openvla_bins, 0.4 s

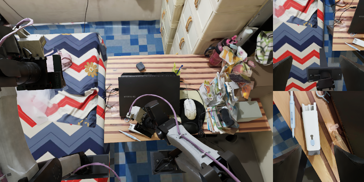R 43 175 808, -51 12 85, 39 -85 35, 59. L -294 -27 540, -3 -12 99, 100 -5 2, 87. Camera 921, 0 -38 -93

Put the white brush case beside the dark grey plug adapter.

125 135 141 129 126 125 170 128 128 128 128 128 128 255
